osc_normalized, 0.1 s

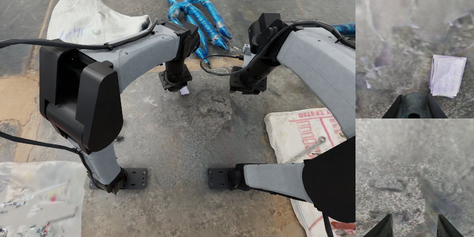R 301 -217 100, 9 -2 -100, -19 -98 0, 42. L 337 6 53, 3 0 -100, 38 -93 1, 20. Camera 57 -4 546, 30 0 -95, 0 -100 0

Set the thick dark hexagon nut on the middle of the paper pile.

[0.000, 0.000, 0.000, 0.000, 0.000, 0.000, 0.12, 0.026, -0.027, -0.015, -0.006, -0.001, -0.015, 1.00]
